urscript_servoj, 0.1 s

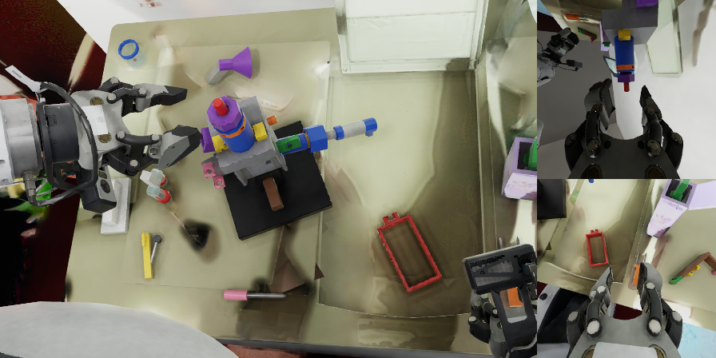R joints 32 58 -73 -130 -64 -6 15, 240 -299 89, 74 23 -64, 31 -95 2, 43. L joints -63 -77 82 -133 160 2 -43, 352 41 316, 36 -78 -52, 92 39 5, 44. Camera 105 -205 847, 31 25 -92, 11 -97 -23
servoj([0.5646, 1.0127, -1.2746, -2.2634, -1.1185, -0.1116, 0.2654]) # right
rq_move(164) # right
servoj([-1.0926, -1.3519, 1.4387, -2.3214, 2.7928, 0.0320, -0.7566]) # left
rq_move(162) # left

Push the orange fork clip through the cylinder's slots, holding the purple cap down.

servoj([0.5661, 1.0490, -1.2922, -2.2363, -1.1175, -0.0593, 0.2907]) # right
rq_move(160) # left
